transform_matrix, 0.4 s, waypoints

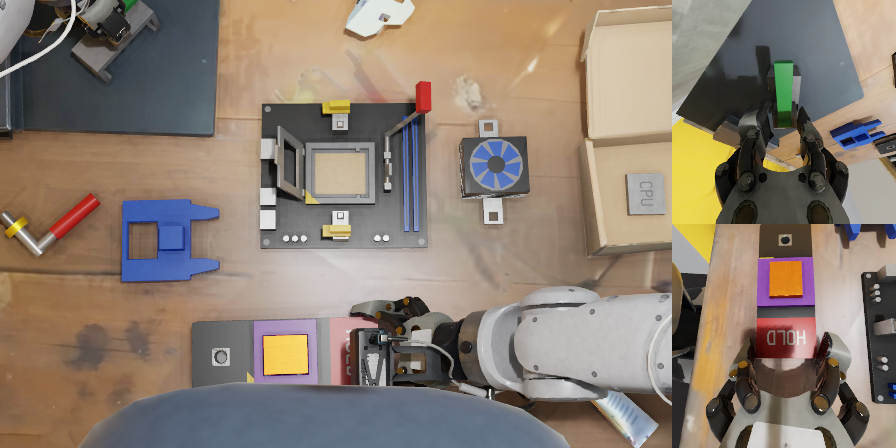R 219 -33 19, -7 76 -64, 100 9 0, 88. L 559 270 81, 5 -3 -100, -60 -80 0, 33. Camera 197 -6 1036, 16 1 -99, 6 -100 0
right matrix: -0.054 0.996 -0.066 0.219 0.640 0.085 0.764 -0.033 0.767 -0.001 -0.642 0.019; gripper: 0.088
left matrix: 0.798 -0.601 0.046 0.559 -0.600 -0.800 -0.035 0.270 0.058 0.000 -0.998 0.081; gripper: 0.033

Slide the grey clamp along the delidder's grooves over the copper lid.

right matrix: -0.055 0.996 -0.065 0.219 0.639 0.085 0.764 -0.033 0.767 0.001 -0.641 0.019; gripper: 0.047
left matrix: 0.798 -0.601 0.045 0.558 -0.599 -0.800 -0.036 0.268 0.058 0.001 -0.998 0.091; gripper: 0.000
